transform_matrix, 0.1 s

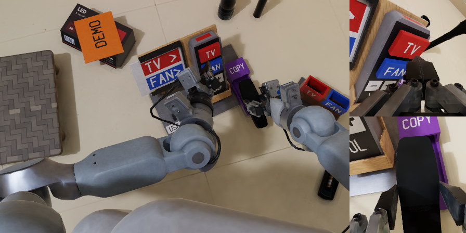R 484 -125 76, 41 39 -83, 53 -84 -13, 51. L 496 31 251, 87 0 -50, 37 -68 64, 0. Camera 101 41 1190, 24 5 -97, 20 -98 0
right matrix: 0.743 0.532 0.406 0.484 0.385 -0.836 0.391 -0.125 0.547 -0.134 -0.826 0.076; gripper: 0.051
left matrix: 0.340 0.366 0.867 0.496 0.738 -0.675 -0.004 0.031 0.584 0.641 -0.499 0.251; gripper: 0.000

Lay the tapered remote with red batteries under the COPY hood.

right matrix: 0.676 0.586 0.447 0.498 0.489 -0.810 0.322 -0.133 0.551 0.001 -0.834 0.057; gripper: 0.009
left matrix: 0.331 0.381 0.863 0.497 0.737 -0.676 0.016 0.034 0.590 0.631 -0.505 0.245
